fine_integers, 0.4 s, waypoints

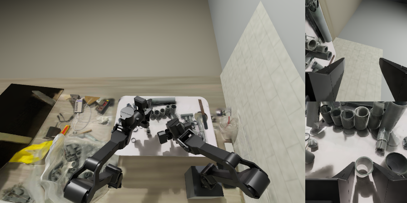R 259 -60 51, 64 25 -72, 33 -94 -3, 22. L 334 49 192, 79 -58 -20, 27 4 96, 53. Camera -114 30 914, 54 1 -84, 0 -100 -2
25909,-5962,5110,-27488,-4550,-10905,2245,33445,4898,19152,15194,9652,5380,5334

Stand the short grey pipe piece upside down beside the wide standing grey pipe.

25838,-5892,4637,-27568,-4906,-11012,1815,33449,4911,19141,15197,9652,5381,5407
